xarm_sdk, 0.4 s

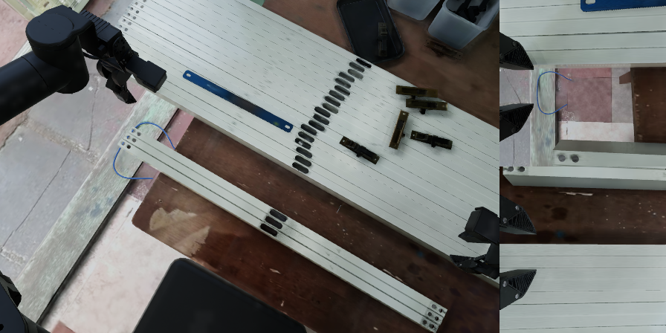R 486 -350 98, 0 17 -98, 100 -1 0, 45. L 451 481 56, 0 0 -100, -100 1 0, 43. Camera 230 29 934, 21 12 -97, 50 -87 0
right.set_servo_cartesian([486.4, -350.2, 98.2, 179.8, -10.0, 89.6])
right.set_gripper_position(353)
left.set_servo_cartesian([450.9, 480.9, 56.4, -179.8, -0.2, -90.4])
left.set_gripper_position(342)

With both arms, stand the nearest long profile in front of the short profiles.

right.set_servo_cartesian([486.2, -350.2, 98.1, 179.9, -10.0, 89.6])
right.set_gripper_position(345)
left.set_servo_cartesian([450.6, 480.7, 48.7, -179.9, 0.1, -90.5])
left.set_gripper_position(349)
